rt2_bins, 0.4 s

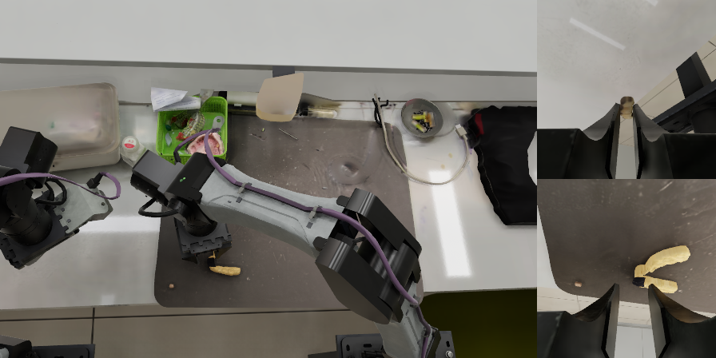R 183 23 40, 0 1 -100, 22 -98 -1, 30. L 176 298 87, -1 0 -100, -85 -53 1, 13. Camera 0 0 853, 37 -11 -92, -4 -99 10

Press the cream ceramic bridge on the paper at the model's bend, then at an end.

0 128 128 128 128 128 128 166 128 128 128 128 128 128 255
